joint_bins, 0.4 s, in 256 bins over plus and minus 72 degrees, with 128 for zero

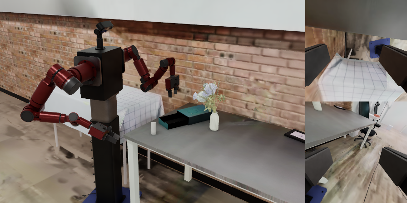R joints 55 -79 68 119 -43 -23 -153, 299 -395 102, 90 14 -41, 26 -93 26, 78. L joints -117 -87 111 -114 -14 137 -15, 398 426 125, 4 3 -100, -23 -97 -4, 78. Camera 991 -1676 856, -32 88 -34, 94 34 0

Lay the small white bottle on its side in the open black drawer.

181 174 82 132 176 110 136 251 107 140 152 154 117 103 174 254
